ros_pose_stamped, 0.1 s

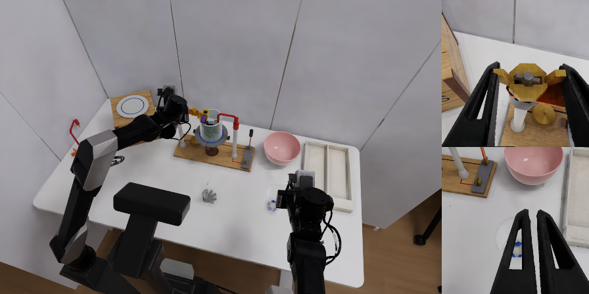R 273 -303 279, 90 14 -42, 15 -99 0, 6. L 509 127 247, 89 20 -41, 22 -98 0, 48. Camera -138 -195 965, 57 14 -81, 24 -97 0
right_pose: {position: {x: 0.2732, y: -0.3027, z: 0.2791}, orientation: {x: -0.840, y: -0.064, z: -0.537, w: 0.043}}
right_gripper: {position: 0.0057}
left_pose: {position: {x: 0.5094, y: 0.1269, z: 0.2472}, orientation: {x: -0.835, y: -0.092, z: -0.539, w: 0.061}}
left_gripper: {position: 0.0478}

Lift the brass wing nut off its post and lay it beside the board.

right_pose: {position: {x: 0.2733, y: -0.3027, z: 0.2791}, orientation: {x: -0.840, y: -0.064, z: -0.537, w: 0.043}}
right_gripper: {position: 0.0054}
left_pose: {position: {x: 0.5094, y: 0.1269, z: 0.2472}, orientation: {x: -0.835, y: -0.092, z: -0.539, w: 0.060}}
left_gripper: {position: 0.0053}
